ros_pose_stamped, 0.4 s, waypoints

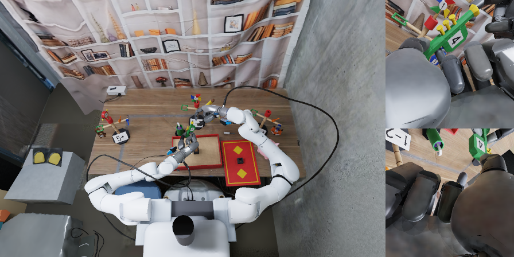R 503 -39 352, -30 56 -77, -95 -22 21, 32, tips -38 -143 234, -37 -184 233, -9 -140 134, 11 -142 126, 27 -153 114. L 470 18 279, 99 13 1, 13 -99 -7, 14, tips -36 157 224, -37 179 225, -13 148 138, 9 151 137, 24 157 120. Camera -110 -33 1416, 47 2 -88, 0 -100 -2
right_pose: {position: {x: 0.5035, y: -0.0393, z: 0.3517}, orientation: {x: -0.716, y: 0.612, z: 0.314, w: 0.120}}
right_gripper: {position: 0.0320}
right_thumb: {thumb_x: -0.0383, thumb_y: -0.1435, thumb_z: 0.2337}
right_index: {index_x: -0.0365, index_y: -0.1836, index_z: 0.2335}
right_middle: {middle_x: -0.0087, middle_y: -0.1402, middle_z: 0.1344}
right_ring: {ring_x: 0.0111, ring_y: -0.1422, ring_z: 0.1261}
right_little: {little_x: 0.0272, little_y: -0.1526, little_z: 0.1137}
left_pose: {position: {x: 0.4703, y: 0.0178, z: 0.2792}, orientation: {x: -0.702, y: -0.022, z: -0.708, w: 0.073}}
left_gripper: {position: 0.0136}
left_thumb: {thumb_x: -0.0357, thumb_y: 0.1569, thumb_z: 0.2241}
left_index: {index_x: -0.0368, index_y: 0.1787, index_z: 0.2252}
left_middle: {middle_x: -0.0131, middle_y: 0.1485, middle_z: 0.1384}
left_ring: {ring_x: 0.0090, ring_y: 0.1505, ring_z: 0.1372}
left_little: {little_x: 0.0240, little_y: 0.1573, little_z: 0.1195}

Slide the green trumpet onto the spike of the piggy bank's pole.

right_pose: {position: {x: 0.5039, y: -0.0396, z: 0.3511}, orientation: {x: -0.715, y: 0.613, z: 0.314, w: 0.120}}
right_gripper: {position: 0.0344}
right_index: {index_x: -0.0364, index_y: -0.1833, index_z: 0.2334}
left_pose: {position: {x: 0.4761, y: 0.0177, z: 0.2831}, orientation: {x: -0.694, y: -0.011, z: -0.717, w: 0.071}}
left_gripper: {position: 0.0000}
left_thumb: {thumb_x: -0.0358, thumb_y: 0.1567, thumb_z: 0.2242}
left_index: {index_x: -0.0368, index_y: 0.1788, index_z: 0.2252}
